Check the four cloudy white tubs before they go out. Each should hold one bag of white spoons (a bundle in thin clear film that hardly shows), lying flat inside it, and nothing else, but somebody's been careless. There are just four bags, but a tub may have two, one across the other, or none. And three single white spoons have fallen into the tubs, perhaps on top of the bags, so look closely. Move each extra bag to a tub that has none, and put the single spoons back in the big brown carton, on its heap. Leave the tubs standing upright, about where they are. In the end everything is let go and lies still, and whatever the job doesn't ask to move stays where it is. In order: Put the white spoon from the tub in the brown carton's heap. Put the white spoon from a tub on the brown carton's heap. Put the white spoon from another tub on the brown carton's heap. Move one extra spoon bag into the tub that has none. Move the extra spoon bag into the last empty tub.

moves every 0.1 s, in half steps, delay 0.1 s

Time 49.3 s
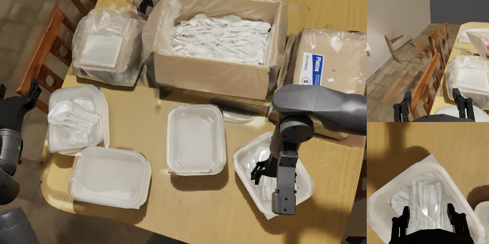C571 R533708279495595468400498509063e600604280 L384670336488526596599500513073e420677201

R449460533502496502490
R442474536502494500490
R442480536502494498490
R442486536500494498490
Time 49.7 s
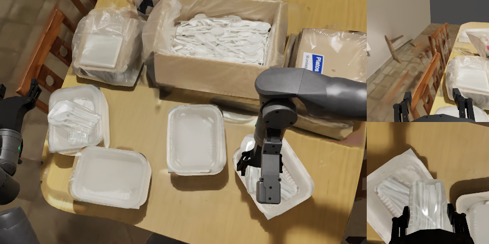C571 R524701284496595468400498506063e594601286 L384670336488526596599500513073e420677201

R440488536500494500490
R441492534500494500490e430482538
R441494532500494500490e426480536
R442494536500494498490
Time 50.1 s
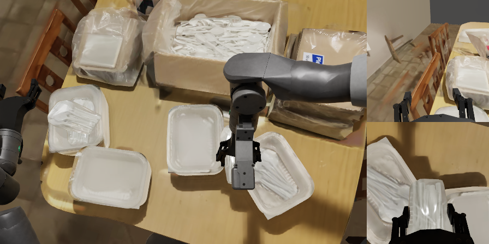C571 R512700290497594467400498503063e581600293 L384670336488526596599500513073e420677201

R440494536500494498490
R441496534500494500490
R441498532498494500490
R465500519e448486511
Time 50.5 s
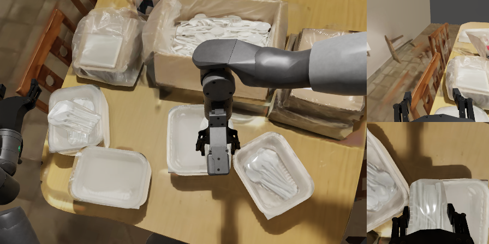C571 R500699297500594467400499499063e568599298 L384670336488526596599500513073e420677201

R467502516e450484507
R471502522502496498490
R465502521
R476502511
